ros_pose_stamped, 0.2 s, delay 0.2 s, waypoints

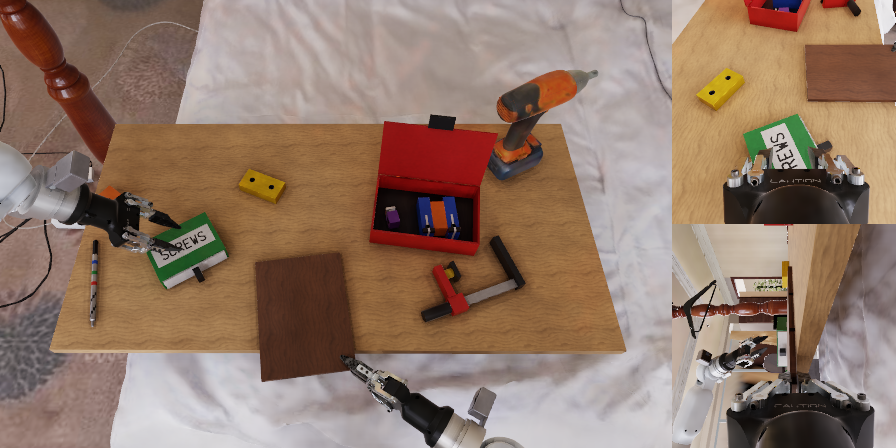R 370 -5 140, 53 85 0, 0 0 -100, 8. L 551 306 211, 14 -60 -79, -97 -22 0, 45. Camera 147 -7 987, 50 3 -87, 6 -100 -1
right_pose: {position: {x: 0.3705, y: -0.0049, z: 0.1396}, orientation: {x: -0.681, y: 0.195, z: -0.192, w: 0.679}}
right_gripper: {position: 0.0079}
left_pose: {position: {x: 0.5508, y: 0.3064, z: 0.2106}, orientation: {x: 0.739, y: -0.590, z: 0.254, w: 0.201}}
left_gripper: {position: 0.0449}

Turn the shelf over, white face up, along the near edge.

right_pose: {position: {x: 0.3713, y: -0.0068, z: 0.1668}, orientation: {x: -0.679, y: 0.200, z: -0.194, w: 0.679}}
right_gripper: {position: 0.0000}
left_pose: {position: {x: 0.5509, y: 0.3074, z: 0.2112}, orientation: {x: 0.739, y: -0.590, z: 0.253, w: 0.202}}
left_gripper: {position: 0.0451}
